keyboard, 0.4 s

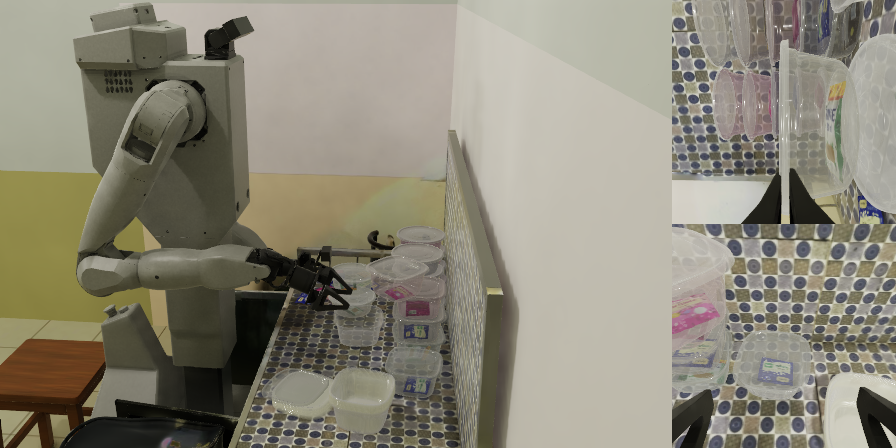R 25 742 1502, 93 37 -10, -11 -2 -99, 89. L -25 868 1946, 98 1 -19, -1 100 1, 5. Camera 996, 0 34 94, 100 0 0

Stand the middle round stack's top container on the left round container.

L> d1 f12 w1 x5
